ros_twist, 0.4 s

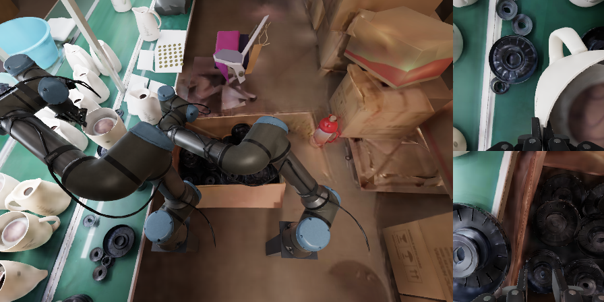R 514 349 84, -2 9 -100, 26 -96 -9, 28. L 388 669 333, 1 -6 -100, 13 -99 6, 5. Camera -120 22 1088, 47 3 -88, 5 -100 -1

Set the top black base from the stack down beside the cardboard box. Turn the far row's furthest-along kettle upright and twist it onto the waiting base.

right_twist: {linear: {x: 0.047, y: -0.222, z: 0.074}, angular: {x: 0.76, y: -0.89, z: 0.50}}
right_gripper: {position: 0.028}
left_twist: {linear: {x: 0.118, y: -0.177, z: -0.016}, angular: {x: -0.04, y: 0.01, z: -0.61}}
left_gripper: {position: 0.000}
